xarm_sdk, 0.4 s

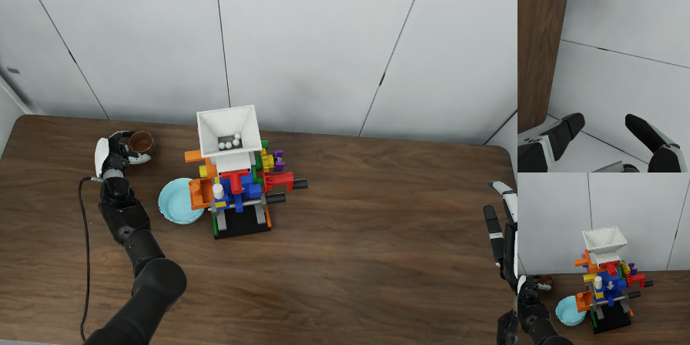R 392 -408 375, 90 11 -43, 39 24 89, 40, tips -6 126 182, -7 184 178, -16 123 108, -30 128 112, -51 130 118. L 629 297 39, 58 -67 -47, 77 64 5, 63, tips 52 120 170, 48 202 164, 39 129 100, 54 131 101, 76 130 103. Camera 102 -56 1005, 44 4 -90, 8 -100 0
right.set_servo_cartesian([392.5, -407.7, 374.7, 115.7, 10.0, 101.9])
right.set_gripper_position(347)
right.move_thumb(-6.5, 126.2, 181.8)
right.move_index(-6.8, 184.0, 177.9)
right.move_middle(-16.2, 122.8, 108.5)
right.move_ring(-29.8, 128.3, 112.1)
right.move_little(-51.0, 129.9, 118.1)
left.set_servo_cartesian([629.3, 297.2, 39.2, 173.4, 62.0, 123.8])
left.set_gripper_position(546)
left.move_thumb(52.1, 119.7, 170.1)
left.move_index(48.3, 202.0, 164.0)
left.move_middle(39.4, 128.6, 100.3)
left.move_ring(54.3, 130.8, 101.3)
left.move_little(76.0, 130.2, 103.0)

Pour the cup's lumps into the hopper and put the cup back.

right.set_servo_cartesian([392.5, -407.7, 375.0, 115.6, 10.0, 101.9])
right.set_gripper_position(387)
right.move_thumb(-6.1, 127.0, 181.7)
right.move_index(-6.8, 183.4, 177.8)
right.move_middle(-16.2, 122.9, 108.4)
left.set_servo_cartesian([630.5, 294.0, 40.3, 171.0, 61.7, 121.1])
left.set_gripper_position(142)
left.move_thumb(52.2, 119.4, 170.2)
left.move_index(48.2, 201.6, 164.0)
